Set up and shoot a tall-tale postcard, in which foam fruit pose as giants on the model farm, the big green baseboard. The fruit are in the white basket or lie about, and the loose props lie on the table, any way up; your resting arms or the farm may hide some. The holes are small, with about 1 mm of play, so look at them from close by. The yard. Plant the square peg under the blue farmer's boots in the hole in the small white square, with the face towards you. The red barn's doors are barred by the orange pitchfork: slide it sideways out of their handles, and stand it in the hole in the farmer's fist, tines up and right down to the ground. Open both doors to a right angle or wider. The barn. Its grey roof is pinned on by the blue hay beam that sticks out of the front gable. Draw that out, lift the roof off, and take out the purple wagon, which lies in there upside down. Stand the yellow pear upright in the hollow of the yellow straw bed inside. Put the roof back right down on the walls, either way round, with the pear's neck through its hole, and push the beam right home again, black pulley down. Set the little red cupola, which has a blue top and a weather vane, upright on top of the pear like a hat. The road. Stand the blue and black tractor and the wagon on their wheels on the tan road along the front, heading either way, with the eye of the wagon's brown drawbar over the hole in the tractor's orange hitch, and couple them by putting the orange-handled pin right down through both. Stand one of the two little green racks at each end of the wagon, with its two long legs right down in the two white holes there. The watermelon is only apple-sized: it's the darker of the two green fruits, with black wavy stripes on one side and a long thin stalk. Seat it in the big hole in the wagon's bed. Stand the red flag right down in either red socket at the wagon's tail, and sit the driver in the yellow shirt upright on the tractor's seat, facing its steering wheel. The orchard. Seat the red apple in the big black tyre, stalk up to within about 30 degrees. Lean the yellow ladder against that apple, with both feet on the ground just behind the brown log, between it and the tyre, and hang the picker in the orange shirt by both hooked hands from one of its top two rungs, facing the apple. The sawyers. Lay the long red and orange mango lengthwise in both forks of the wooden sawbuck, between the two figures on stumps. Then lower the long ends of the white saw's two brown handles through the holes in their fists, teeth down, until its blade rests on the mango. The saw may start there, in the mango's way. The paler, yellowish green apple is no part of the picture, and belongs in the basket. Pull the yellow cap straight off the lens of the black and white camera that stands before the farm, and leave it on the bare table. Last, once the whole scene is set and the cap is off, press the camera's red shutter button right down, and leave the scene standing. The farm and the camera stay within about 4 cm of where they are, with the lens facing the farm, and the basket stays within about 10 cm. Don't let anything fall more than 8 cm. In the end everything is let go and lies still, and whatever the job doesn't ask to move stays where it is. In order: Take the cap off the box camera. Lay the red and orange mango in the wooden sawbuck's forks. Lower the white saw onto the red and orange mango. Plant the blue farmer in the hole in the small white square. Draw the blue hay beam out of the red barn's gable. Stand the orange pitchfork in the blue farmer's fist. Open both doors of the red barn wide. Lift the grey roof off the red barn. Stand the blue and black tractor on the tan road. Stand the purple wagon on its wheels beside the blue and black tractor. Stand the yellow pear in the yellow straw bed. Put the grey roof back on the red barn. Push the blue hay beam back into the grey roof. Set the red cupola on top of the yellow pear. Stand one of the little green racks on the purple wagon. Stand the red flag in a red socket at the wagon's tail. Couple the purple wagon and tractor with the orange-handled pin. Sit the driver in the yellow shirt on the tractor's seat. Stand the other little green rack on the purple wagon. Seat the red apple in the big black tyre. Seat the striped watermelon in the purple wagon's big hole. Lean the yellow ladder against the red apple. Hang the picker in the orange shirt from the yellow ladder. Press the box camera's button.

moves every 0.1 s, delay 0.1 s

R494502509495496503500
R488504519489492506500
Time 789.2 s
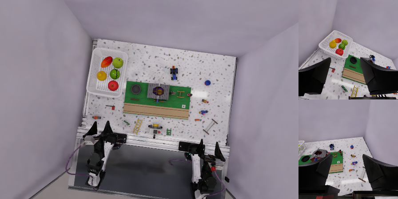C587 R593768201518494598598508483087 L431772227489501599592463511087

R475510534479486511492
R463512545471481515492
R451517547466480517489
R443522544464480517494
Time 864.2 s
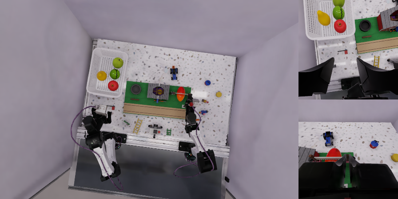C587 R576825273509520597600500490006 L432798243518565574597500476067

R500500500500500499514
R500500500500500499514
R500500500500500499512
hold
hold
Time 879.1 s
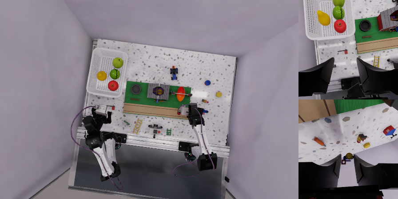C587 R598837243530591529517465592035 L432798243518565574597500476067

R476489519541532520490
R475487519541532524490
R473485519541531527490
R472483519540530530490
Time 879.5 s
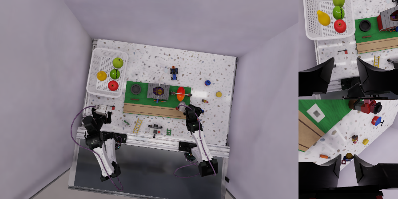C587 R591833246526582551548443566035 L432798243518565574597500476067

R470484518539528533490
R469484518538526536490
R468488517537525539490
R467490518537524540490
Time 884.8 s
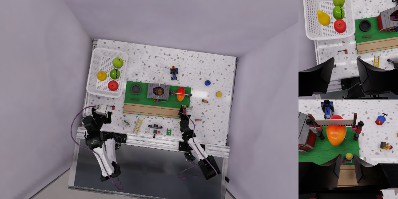C587 R569840253510538592599495491035 L432798243518565574597500476067

hold
hold
hold
hold
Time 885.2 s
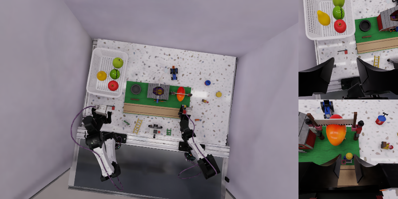C587 R569841253510538592599496491035 L432798243518565574597500476067

hold
hold
R501501499
hold
R501501499
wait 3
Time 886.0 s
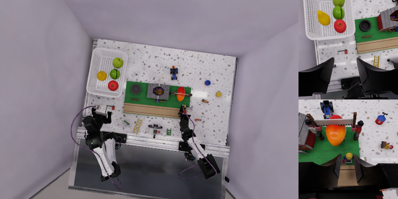C587 R569841253511537592599496490035 L432798243518565574597500476067

R501501499499500499524
R501501499499500499524
R500501499499500500521
hold
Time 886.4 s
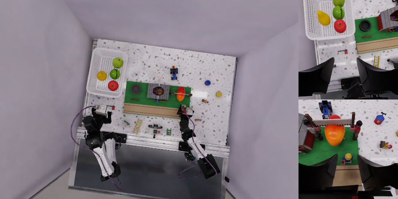C587 R570841253512537592599495489057 L432798243518565574597500476067

R498501500
R497500500
R497499501
R496494496
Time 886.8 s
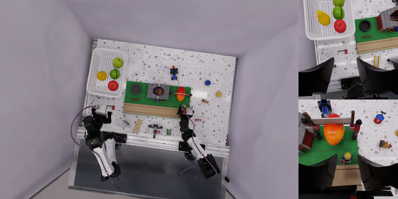C587 R570841252513538592599495489057 L432798243518565574597500476067

R495489492
R494481486
R494474483503499502500
R497480484
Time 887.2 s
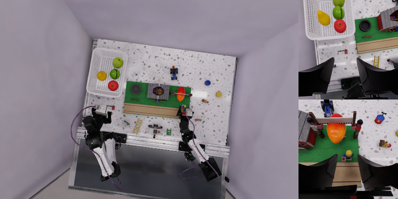C587 R568838250510538592600495491057 L432798243518565574597500476067

R500487487
R503495489498503499500
R503497491498503499500
R502493493
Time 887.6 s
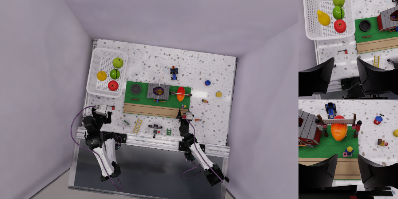C587 R568835245509538592600496492057 L432798243518565574597500476067

R501489495
R500489498
R500489500
R499489503
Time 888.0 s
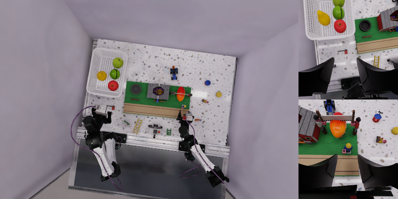C587 R568835243510539591599494492057 L432798243518565574597500476067

R499489504
R498488504503501501500
R498487505503501502500
R498488504503501502500
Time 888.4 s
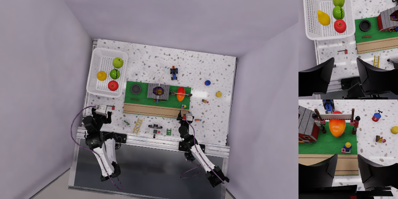C587 R568835243511540591599494491057 L432798243518565574597500476067

R499490503502501502500
R500496501
hold
hold
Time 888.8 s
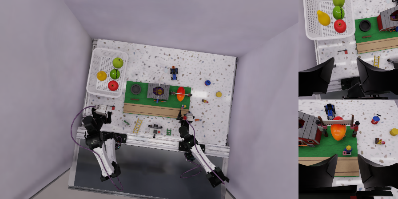C587 R568832244511538592599496490057 L432798243518565574597500476067

hold
R491496505497499500500
R481490510494498502500
R463483519488496504490
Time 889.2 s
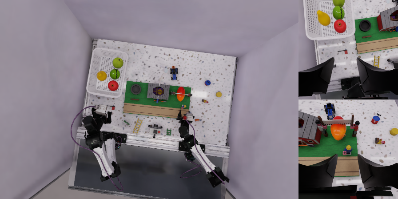C587 R567831244511539592599496490057 L432798243518565574597500476067

R450480524482495505490
R438485523476494506487
R433493517470494506494
R431502507466496505500
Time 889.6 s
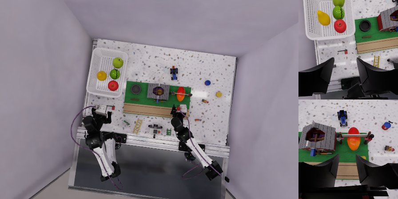C587 R550820255505549587600501494045 L432798243518565574597500476067

R432508498462498503500
R439515487461501501500
R448519479461503500500
R467526473466504498500
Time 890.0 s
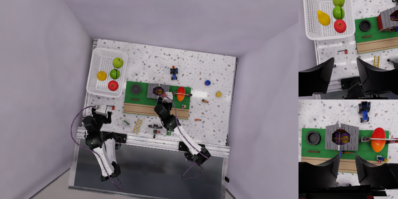C587 R525816262499571571600506496043 L432798243518565574597500476067

R481529472471504496500
R496532475478503496500
R502530483485502497500
R504524489490501498500
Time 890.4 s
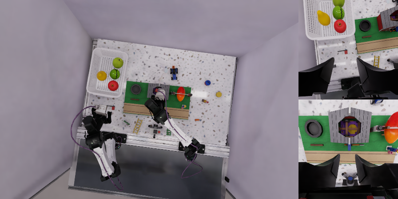C587 R517821258502585553600503491043 L432798243518565574597500476067

R504520493493500499500
R504519494494500498500
R505519494494500498500
R504519494494500498500
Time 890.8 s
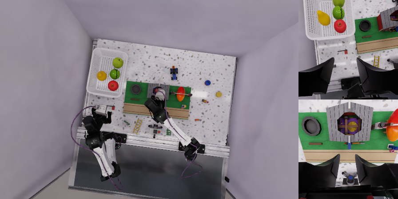C587 R517822258502586551600503491043 L432798243518565574597500476067

R505518494494500498500
R505518494494500498500
R505517494494500498500
R504516495495500498500
R502510496497499499500
R501504498
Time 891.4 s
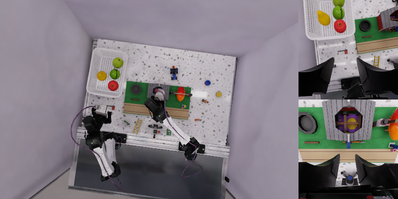C587 R517826256504588548600501491043 L432798243518565574597500476067

hold
R500497502
R500496502
R500496502
R500497502
R500497501
R500497501
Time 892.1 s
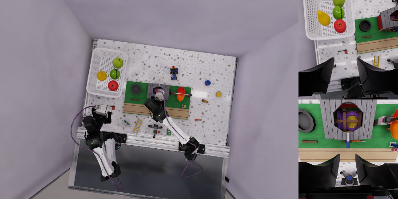C587 R517827255503589546600501491043 L432798243518565574597500476067

R501497501
R501497500
R501497500
R501497500
R501498500
R502506503
R504514506
R503513506501501500500
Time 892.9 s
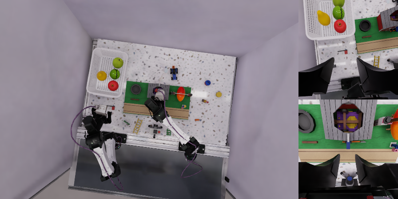C587 R518829256504588547600501491043 L432798243518565574597500476067

R501513508
R498511509
R497514508
R499516507
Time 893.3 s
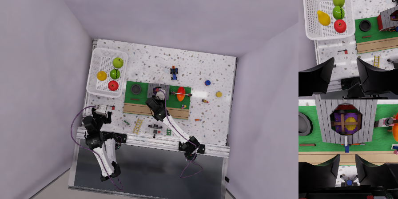C587 R519832257504588547599501490043 L432798243518565574597500476067

R499516506
R499517505
R499516504
R499517504
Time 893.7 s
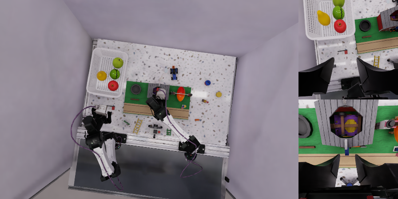C587 R519834259503587549599503489043 L432798243518565574597500476067

R499518504
R499519503498498498500
R500519502497498498500
R499517501497499498500
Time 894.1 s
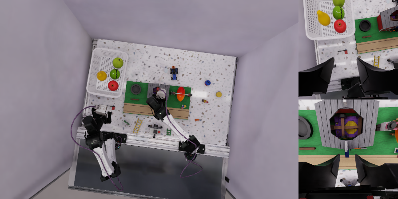C587 R519835260502587550599503490043 L432798243518565574597500476067

R499514500497499498500
R498514500497499498500
R498513500497499498500
R498512499498499498500
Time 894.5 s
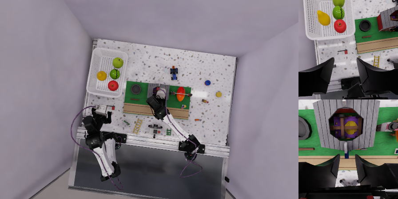C587 R519836260503587549599503490043 L432798243518565574597500476067

R498506500
hold
R498497501
R499498500
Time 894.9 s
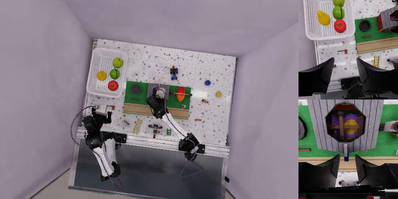C587 R519839260504588547600501490043 L432798243518565574597500476067

R499498500
R499498500
R500498500
R500498500
R501498501
hold
R500498500
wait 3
R501498500500500500463
R500498500500500500463
R500498500500500500475
R501498500500500500495
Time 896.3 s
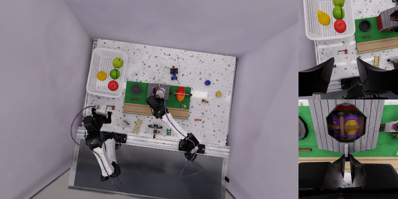C587 R519839260504588547600501490012 L432798243518565574597500476067

R501498500500500500495
R501498500500500500495
R499499493
R497500487
R497500482
R498500479
R499500482
R500499485
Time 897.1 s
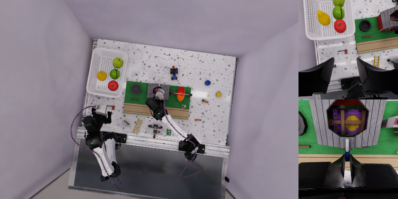C587 R518839257503588547600501492011 L432798243518565574597500476067

R501498487
R502498487
R501497487
R502496488
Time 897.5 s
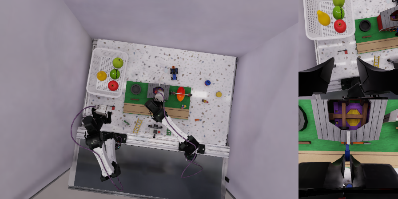C587 R517839254502588547600502493011 L432798243518565574597500476067

R503494489
R505496491
R505498493
R505499495
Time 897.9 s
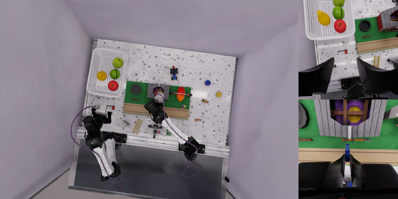C587 R517837252502588547600502493011 L432798243518565574597500476067

R505501495
R504501495
R504500495
R504500496
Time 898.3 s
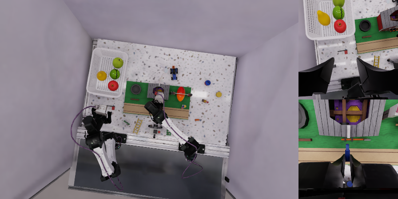C587 R517837252502588547600502492011 L432798243518565574597500476067

R503499497
R502500499
hold
hold
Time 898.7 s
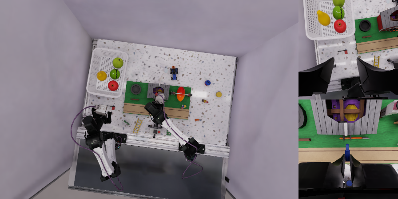C587 R518837251504588548599501490011 L432798243518565574597500476067

hold
hold
R498488494
R498476487
R515468482499500500490
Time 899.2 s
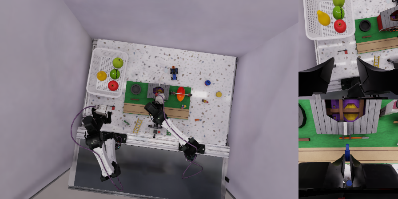C587 R518837250505588547600500490011 L432798243518565574597500476067

R532460483498500501490
R556471487497501501490
R574491487493501499490
R584514483489499497490
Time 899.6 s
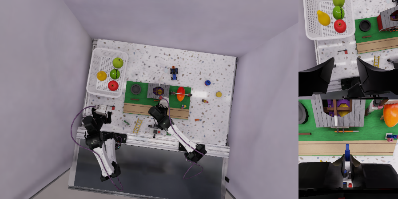C587 R527826245504588548599502488011 L432798243518565574597500476067

R579524479488496498490
R569526472490493500490
R560524471493492504490
R549524472495491505490
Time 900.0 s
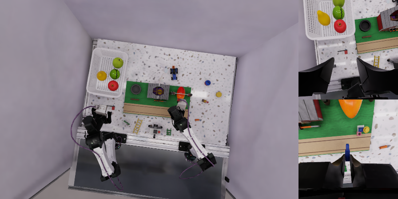C587 R556832236511592538599495483011 L432798243518565574597500476067

R542525474497491506490
R527525480498491505490
R517525486499491505490
R504522497500492505490
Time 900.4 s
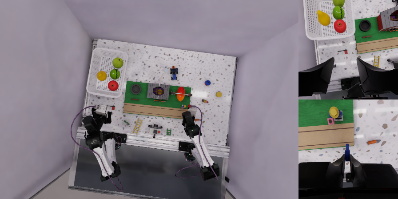C587 R573840225509594534599497484011 L432798243518565574597500476067

R498522504500493505490
R494517509501494504490
R493514510501495504490
R493509510501496504490
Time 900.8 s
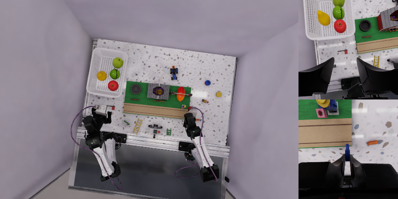C587 R574845223506594534599498488011 L432798243518565574597500476067

R494507508500497503490
R495505506500497503490
R495505505499497503490
R495506504499497503490
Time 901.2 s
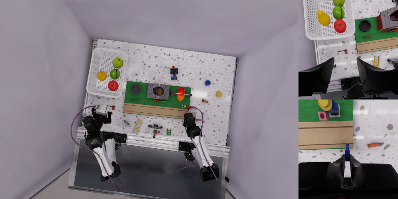C587 R574846224506593535599498488011 L432798243518565574597500476067

R495505504499497503490
R496505504499497502490
R498503503
R499501502
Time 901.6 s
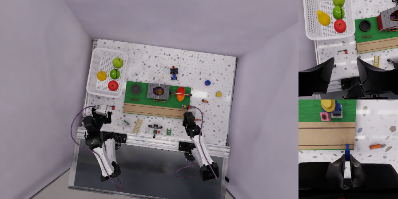C587 R573847225503594534600500491011 L432798243518565574597500476067

hold
hold
hold
hold
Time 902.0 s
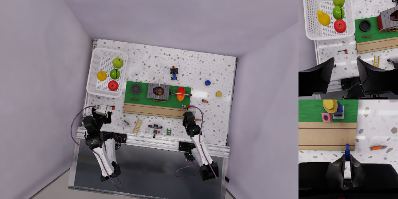C587 R573847225502594534600501492011 L432798243518565574597500476067

R501504499
R501507499
R501510499
R501508500
R501507501
R501507502501501500490
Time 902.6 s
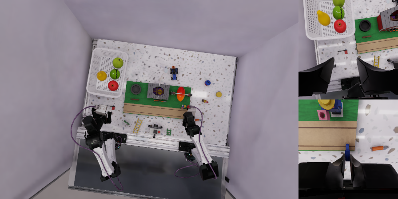C587 R573850225502594534600500492011 L432798243518565574597500476067

R501507501
R501507500
R501506501
R501504501
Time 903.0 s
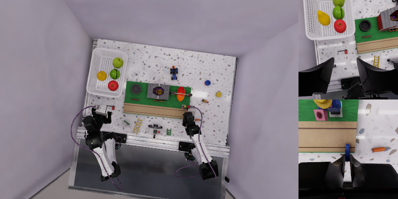C587 R573851225502594534600501491011 L432798243518565574597500476067

R501503501
hold
hold
hold
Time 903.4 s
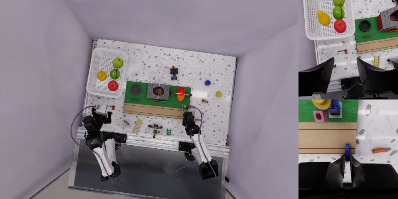C587 R573852225502594535600501491011 L432798243518565574597500476067

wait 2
R500501499499501499524
R500500500500501500524
R500500500500501500522
hold
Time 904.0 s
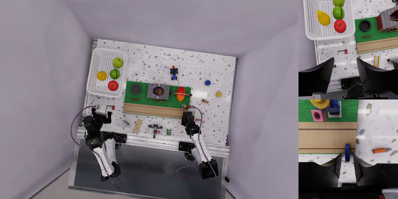C587 R573853225503594534600501491033 L432798243518565574597500476067

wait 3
R499489501502500500500
R498479503503500501500
R499471499
R499466496501501500500
